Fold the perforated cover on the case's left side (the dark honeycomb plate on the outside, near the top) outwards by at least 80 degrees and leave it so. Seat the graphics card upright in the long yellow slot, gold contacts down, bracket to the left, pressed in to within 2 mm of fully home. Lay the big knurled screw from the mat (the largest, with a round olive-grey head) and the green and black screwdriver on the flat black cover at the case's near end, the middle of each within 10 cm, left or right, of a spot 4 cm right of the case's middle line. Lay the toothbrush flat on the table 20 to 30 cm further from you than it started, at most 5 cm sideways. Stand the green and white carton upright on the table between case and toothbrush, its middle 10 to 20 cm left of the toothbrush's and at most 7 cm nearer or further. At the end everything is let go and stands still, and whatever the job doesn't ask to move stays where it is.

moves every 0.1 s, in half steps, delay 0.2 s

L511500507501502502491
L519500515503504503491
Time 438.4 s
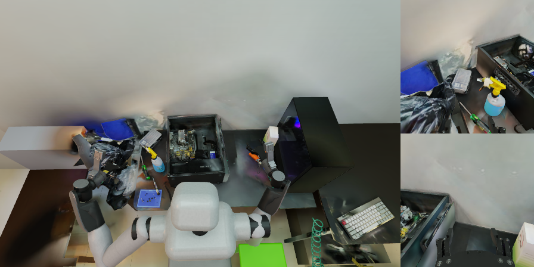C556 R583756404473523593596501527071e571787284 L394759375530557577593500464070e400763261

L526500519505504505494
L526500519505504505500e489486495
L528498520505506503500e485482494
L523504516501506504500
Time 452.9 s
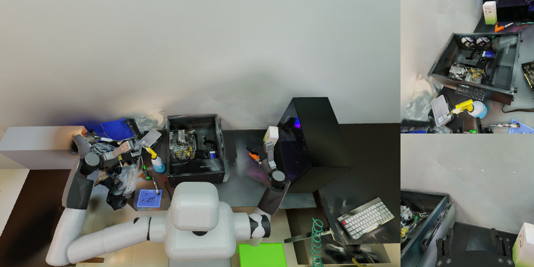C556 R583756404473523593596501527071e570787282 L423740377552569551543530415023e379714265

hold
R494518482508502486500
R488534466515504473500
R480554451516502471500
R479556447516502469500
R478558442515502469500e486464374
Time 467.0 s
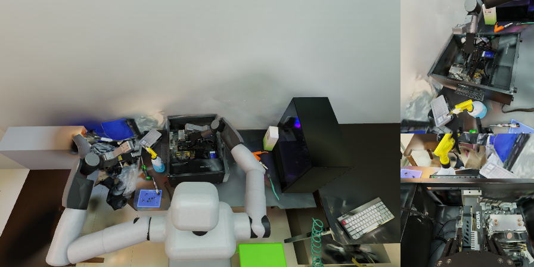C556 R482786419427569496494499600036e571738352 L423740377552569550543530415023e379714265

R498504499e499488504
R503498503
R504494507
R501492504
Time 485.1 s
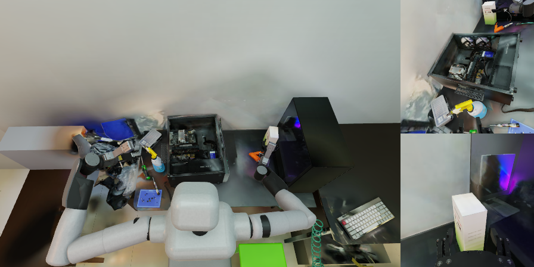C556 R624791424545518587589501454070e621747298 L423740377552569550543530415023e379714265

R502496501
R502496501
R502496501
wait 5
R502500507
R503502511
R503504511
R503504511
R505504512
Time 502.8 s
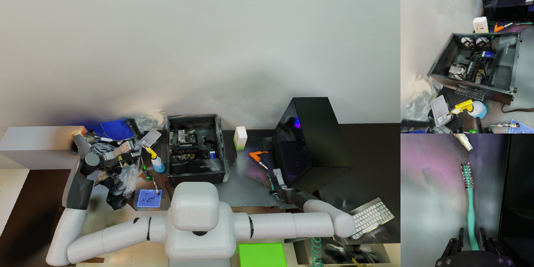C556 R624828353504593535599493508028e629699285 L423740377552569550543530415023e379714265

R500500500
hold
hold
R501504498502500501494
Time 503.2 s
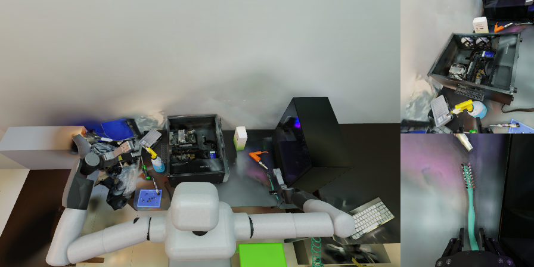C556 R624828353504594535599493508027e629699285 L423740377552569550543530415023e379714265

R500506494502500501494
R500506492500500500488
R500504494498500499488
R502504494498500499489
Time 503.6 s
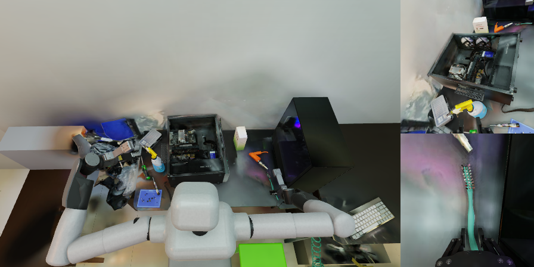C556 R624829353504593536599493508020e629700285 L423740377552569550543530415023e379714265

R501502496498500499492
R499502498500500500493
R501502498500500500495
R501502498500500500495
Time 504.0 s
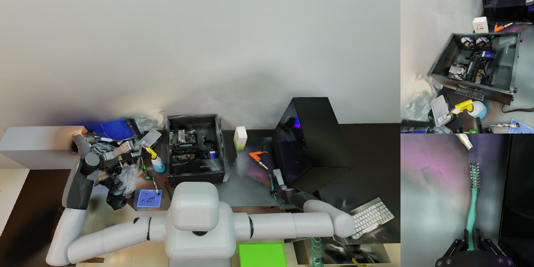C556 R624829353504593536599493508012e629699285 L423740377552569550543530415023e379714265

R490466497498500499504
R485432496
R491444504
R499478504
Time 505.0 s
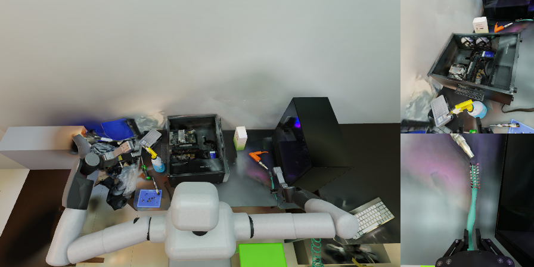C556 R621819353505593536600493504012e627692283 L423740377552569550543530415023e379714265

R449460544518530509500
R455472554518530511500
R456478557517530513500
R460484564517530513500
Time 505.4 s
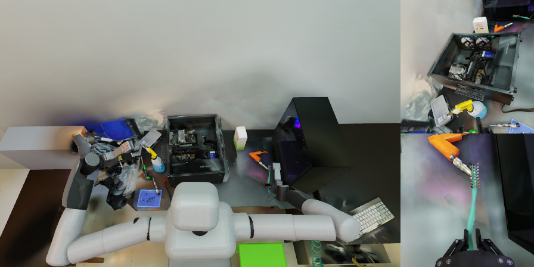C556 R611811361509589546598500481012e627693281 L423740377552569550543530415023e379714265

R465486567515532512500
R470492573513530512500
R477496579513530512500
R485498556510520509500
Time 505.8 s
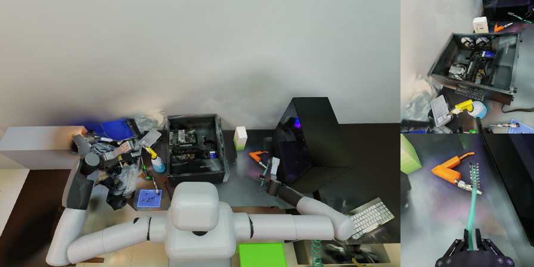C556 R605808373513584552591511460012e629704284 L423740377552569550543530415023e379714265

R487500557508518508500
R495504565508524508500
R491504566508522508500
R495508567508522510500
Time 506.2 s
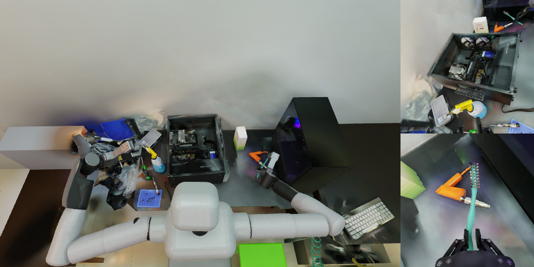C556 R603808386517582555582518446012e630718289 L423740377552569550543530415023e379714265

R497510572508524510500
R499510572506524510500
R497510574506522510500
R500510577506524510500
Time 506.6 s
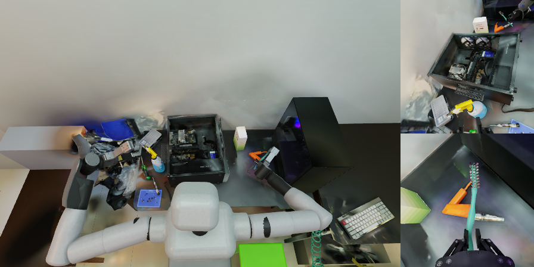C556 R603811398521581555571525435012e627732297 L423740377552569550543530415023e379714265

R501512575504524509500
R503512575501524511500
R505514576501526511500
R504512571501524511500
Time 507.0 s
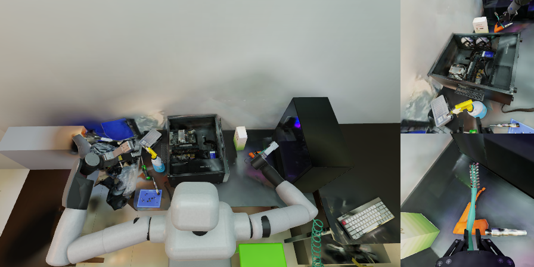C556 R604813413525581552558531424012e620743307 L423740377552569550543530415023e379714265

R500512562497524510500
R503510551496524507500
R499508543496520507500
R500506531497514505500
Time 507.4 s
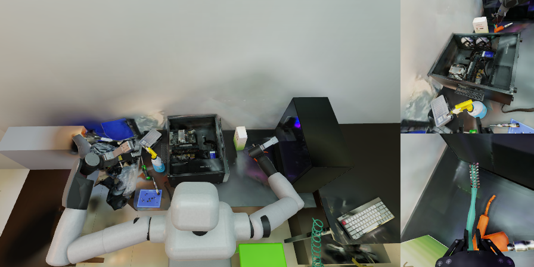C556 R605816424529584546542533415012e612750318 L423740377552569550543530415023e379714265

R499508520490520506500
R496512514483528508500
R493512512484520506500
R496510507489512503500
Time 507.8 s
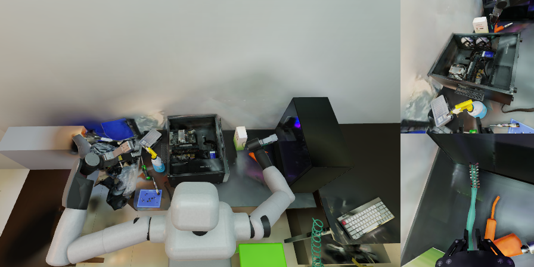C556 R606818428531588535527527408012e604751327 L423740377552569550543530415023e379714265

R500512500489508501500
R501514498489508501500
R498514499491508502500e481486524
R498512499493506502500e487486519
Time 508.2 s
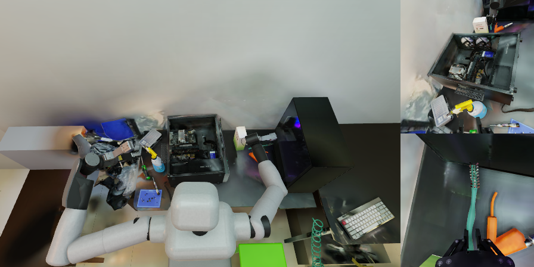C556 R605821429532591526520520404012e598750334 L423740377552569550543530415023e379714265

R504502501
hold
hold
hold
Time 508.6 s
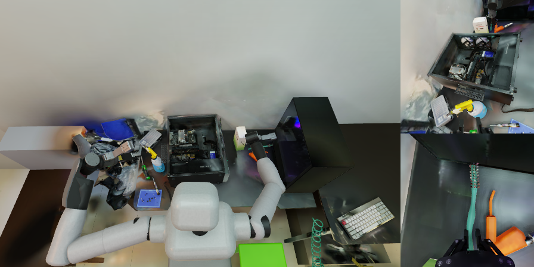C556 R605822429531592523517518403012e596749336 L423740377552569550543530415023e379714265

R502506501498498499500
R504512501498496499500
R503514503
R502514501500496500500
R502514501500494500500
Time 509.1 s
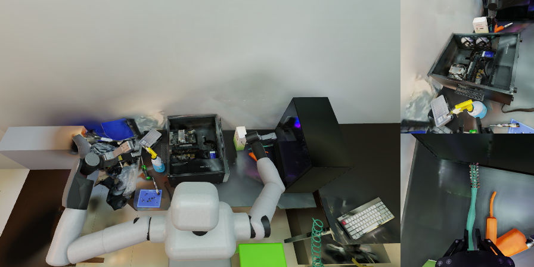C556 R606823429531592522519517403012e596749336 L423740377552569550543530415023e379714265

R505516497
R507516496498498499500
R507516496
R504516499
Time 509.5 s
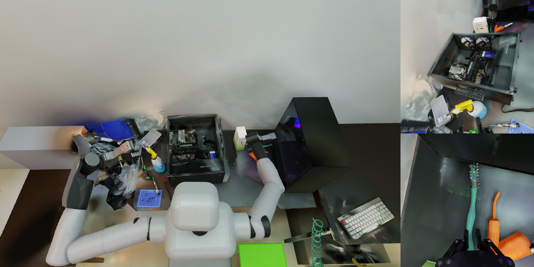C556 R606825430530592524522517404012e595749336 L423740377552569550543530415023e379714265

R502516499
R501512498
R501506498
R499504498
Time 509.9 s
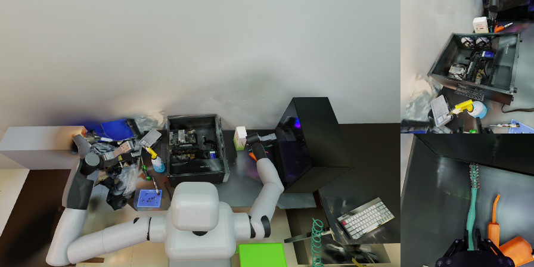C556 R607827430530592523522517404012e595750337 L423740377552569550543530415023e379714265

R501504498
R501504498
R501504498
R501504498
R499504498
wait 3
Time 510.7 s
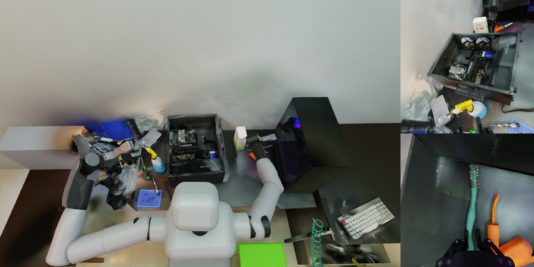C556 R607828429530592523522517404012e594750337 L423740377552569550543530415023e379714265

hold
R500500500500498500514
R500500500500498500507
hold
hold
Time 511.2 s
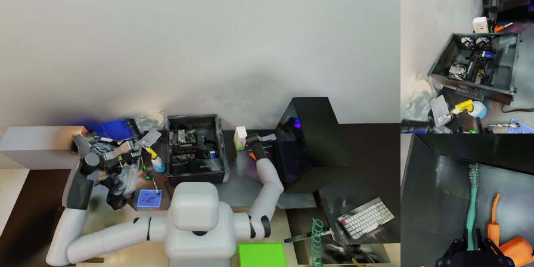C556 R607828429530592523523517404020e594750337 L423740377552569550543530415023e379714265

hold
hold
hold
R494474498
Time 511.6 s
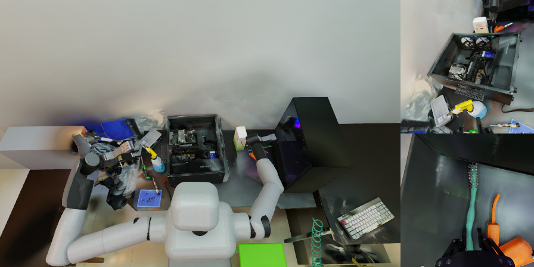C556 R607828429530592523523517404019e595750336 L423740377552569550543530415023e379714265

R488448497
R496444499505488497500
R508452500512474495500
R517476498513466491500
R520492501511464490500
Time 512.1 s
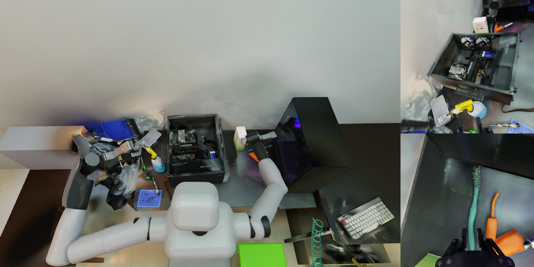C556 R606819429529591529532519407019e601748333 L423740377552569550543530415023e379714265

R514494502509464490500
R515488500509466488500
R500464484510466486500
R492442469508466486500
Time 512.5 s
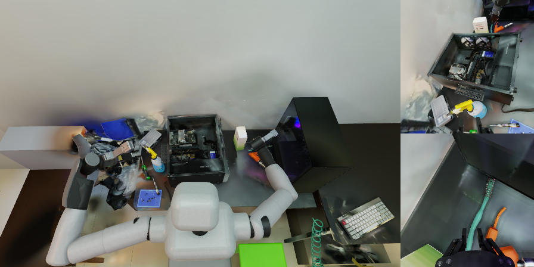C556 R609816430526586544556523421019e610746324 L423740377552569550543530415023e379714265

R482422452504466485500
R480412437501468482500
R482416427495468478500
R489426427493468480500
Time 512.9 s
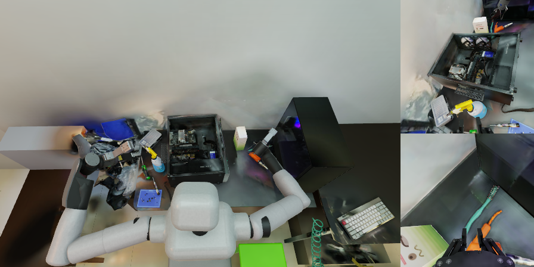C556 R605802421524582552576518437019e619739314 L423740377552569550543530415023e379714265

R497440433491468479500
R506448438491470479500
R505468464497482489500
R505486491
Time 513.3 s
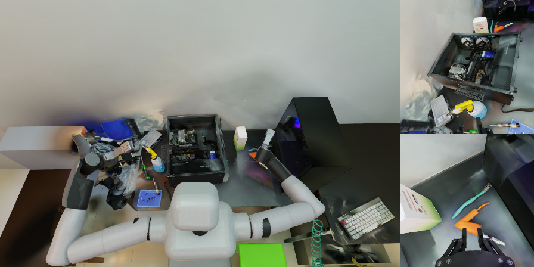C556 R604791407524582552590502456019e626730305 L423740377552569550543530415023e379714265

R501496502
hold
hold
L500512500499502504500e499500502
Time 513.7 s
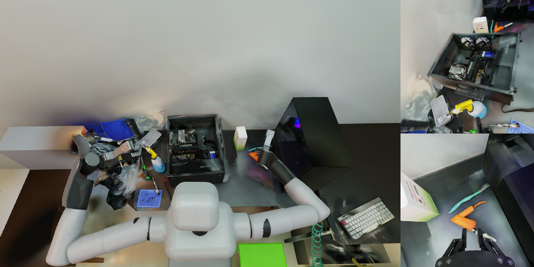C556 R604789406523582553591501459019e627727301 L423740377552569550543530415023e379714265

L501542498497508510500e497500510
L503584495493520519500e495498519
L506622485488530528500e494498531
L508652471485538533500e492500537
L507670450481548534500e493502542
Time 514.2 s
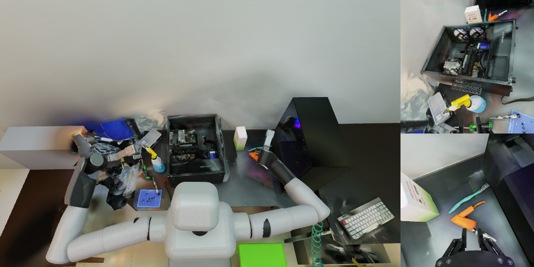C556 R604789406523582553591501459019e627727301 L423754376548577543527533410023e378714268

L507680427476556535500e494502546
L501676409474560535500e494504546
L497662394473560532500e497506543
L490640390472558526500e498508539
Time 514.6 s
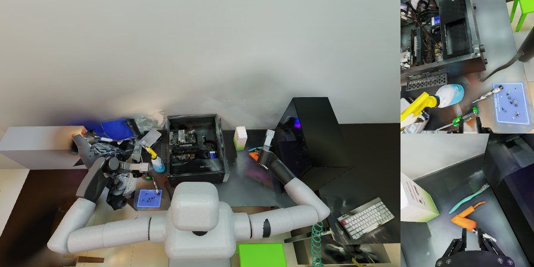C556 R604789406523581553591501459019e627727301 L423788364535592515483522404023e377714276

L488614397474552520500e499510533
L487582418479540515500e499508527
L493548448487524509500e500506516
L498520477495510503500e500502506
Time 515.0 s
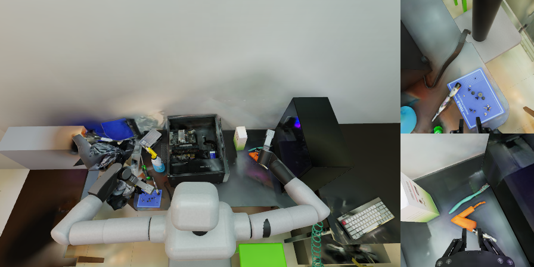C556 R604789406523581553591501459019e627727301 L420811346521597490447502415023e376715282

L500506492
hold
hold
hold
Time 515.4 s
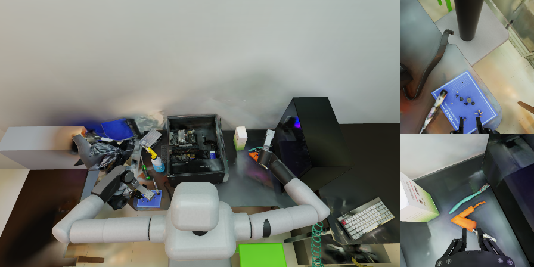C556 R604789406523581553591501459019e627727301 L419813343519597487444500417023e376716283

L503504497
L503506497
L505508495
L505508497
L505506497
L505506497
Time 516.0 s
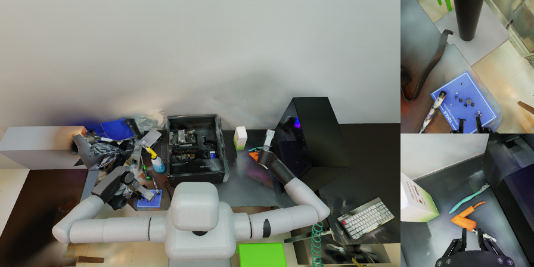C556 R604789406523581553591501459019e627727301 L420815342519597487444500417023e376716283

L505508497
L507508496
L507508496
L505506497498502499500
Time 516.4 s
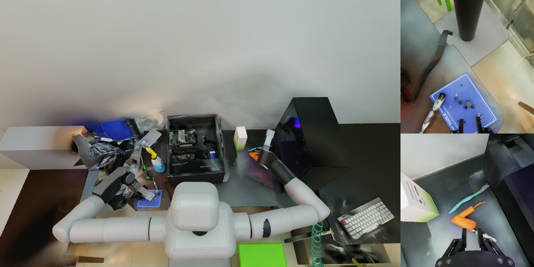C556 R604789406523581553591501459019e627727301 L421816342519597487444500417023e376716284

L505506497
L503506497
L503508497
L505508497
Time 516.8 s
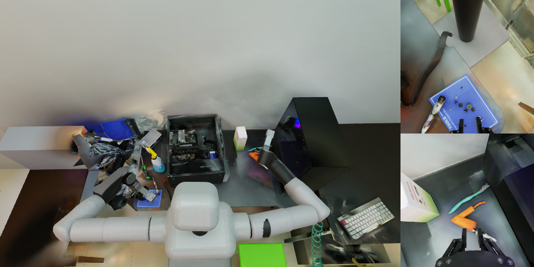C556 R604789406523581553591501459019e627727301 L422817341519597486443499418023e376716285

L505506497
L505506497
L505508497
L505508497
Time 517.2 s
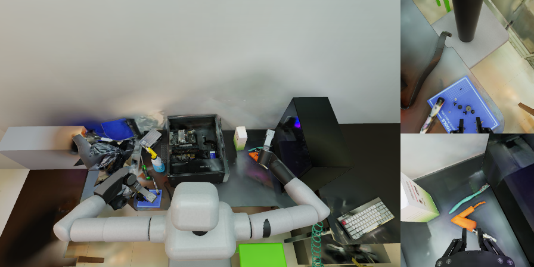C556 R604789406523581553591501459019e627727301 L422818341519597486443499418023e376716285

L505508495
L505506497
L505506497500502500495
L505506497500502500495
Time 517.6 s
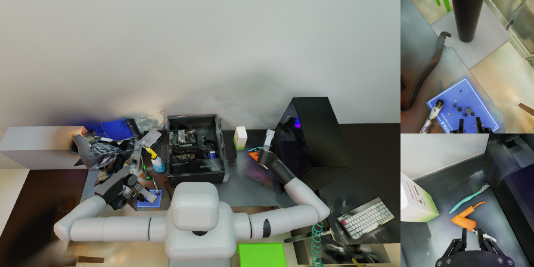C556 R604789406523581553591501459019e627727301 L423820340519597486443499418023e376717285

L507508496
L507508498
L505506497
L504506499
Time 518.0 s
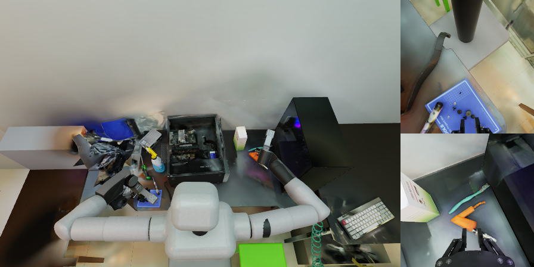C556 R604789406523581553591501459019e627727301 L423821339519597486443499418019e376717286

L505508497
L505510497
L503510497
L502506499
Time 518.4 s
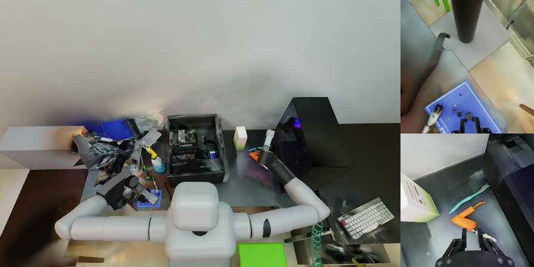C556 R604789406523581553591501459019e627727301 L424822339519597486442499418019e376717287

L502506501
L502508501
L501510498
L501510498
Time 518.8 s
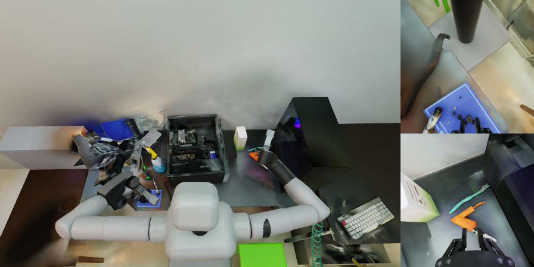C556 R604789406523581553591501459019e627727301 L425824339519597486442500418019e376718287

L500508500
L500508500
L500510500
L500510500
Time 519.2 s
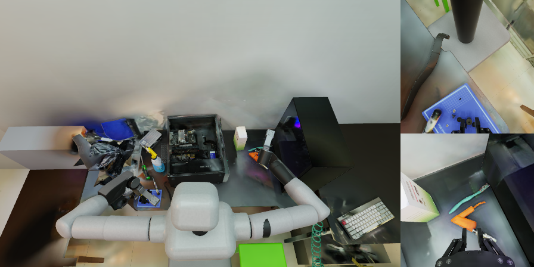C556 R604789406523581553591501459019e627727301 L425825338519597486442500418019e377718288

L500508500
L500508500
L500510500
L500508500
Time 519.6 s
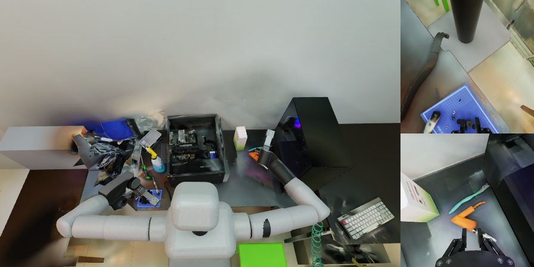C556 R604789406523581553591501459019e627727301 L425827338519597486442499418019e377718289

hold
hold
hold
hold
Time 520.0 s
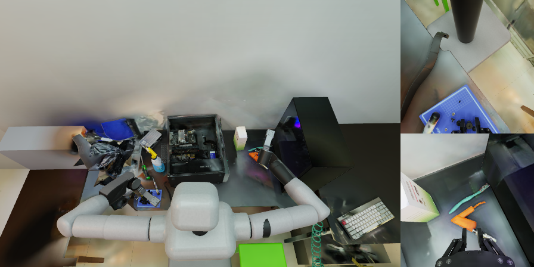C556 R604789406523581553591501459019e627727301 L425828338519597486442499418019e377718289

hold
L500500500500500500495
L500500500500500500495
L500480500500500500492
L500458500500500500493
L501446504502500501494
L502444507502502501495
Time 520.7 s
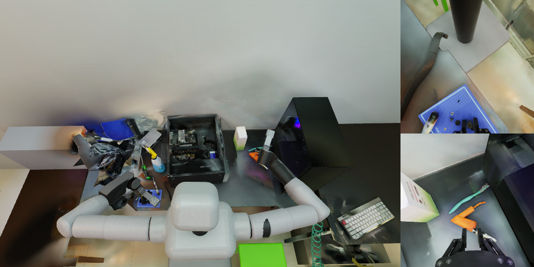C556 R604789406523581553591501459019e627727301 L425825337518597485443498418011e377718288

L503464505502502501495
L502484507502500499495
L502496501502500499505
hold
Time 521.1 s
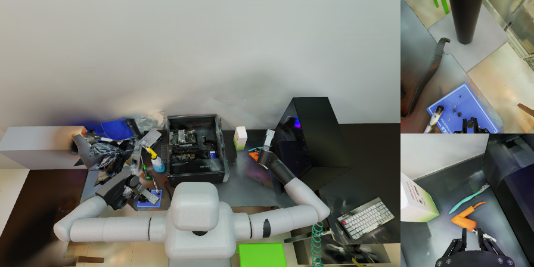C556 R604789406523581553591501459019e627727301 L425818338518597485442499418011e376716285

hold
hold
hold
hold
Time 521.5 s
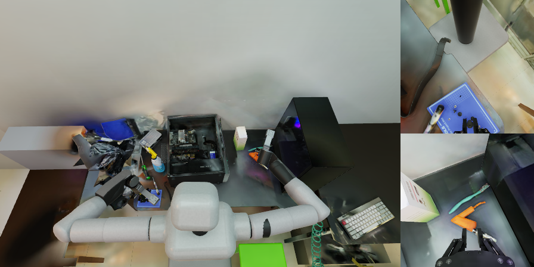C556 R604789406523581553591501459019e627727301 L425818338519597486442500418011e376716284

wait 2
L527462507502500494500
L555426511502500486500
L578416519505502481500
L585426523508502479500
L591432522508504479500
L594434521508506479500
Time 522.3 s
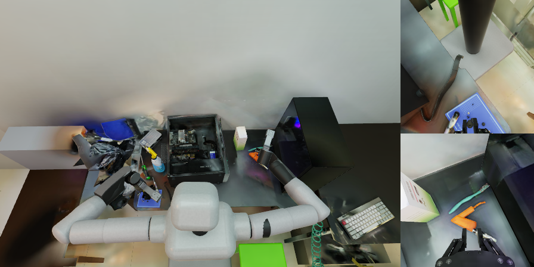C556 R604789406523581553591501459019e627727301 L440803340531594488443509419011e376716284

L595434523510506480500
L595434525509506482500
L594434529510506484500
L593432533512508487500
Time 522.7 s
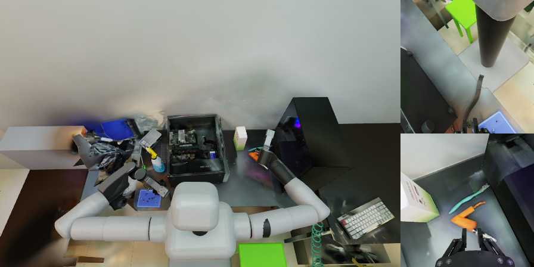C556 R604789406523581553591501459019e627727301 L459790345544589492442521421011e377716290

L589430538512510493500
L586428544513510497500
L577430554513506506500
L570432564511502513500
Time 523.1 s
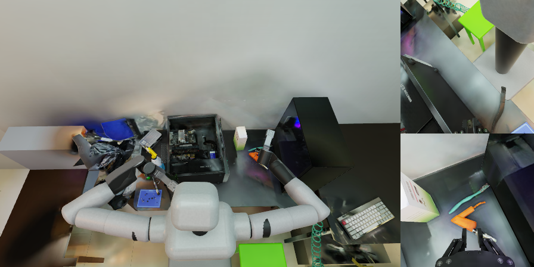C556 R604789406523581553591501459019e627727301 L476776352549587496440531426011e380716304

L549454550507498512500
L528476536502494509500e530462551
L514490526498492508500e524460535
L511490530499490510500
